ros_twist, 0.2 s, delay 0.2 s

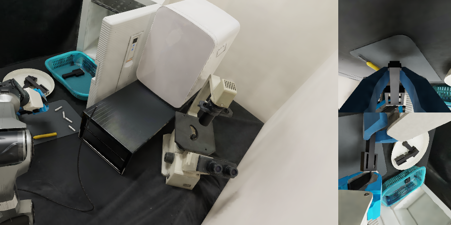R 307 37 96, 54 32 -78, 25 83 51, 7. L 231 88 47, 37 -57 -73, 69 70 -19, 15. Camera -108 -560 879, 71 23 -67, 57 -75 35

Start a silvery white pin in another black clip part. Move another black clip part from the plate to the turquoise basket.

right_twist: {linear: {x: -0.002, y: 0.002, z: -0.007}, angular: {x: -0.01, y: 0.00, z: 0.00}}
right_gripper: {position: 0.018}
left_twist: {linear: {x: 0.001, y: -0.001, z: 0.002}, angular: {x: -0.02, y: 0.01, z: 0.00}}
left_gripper: {position: 0.010}
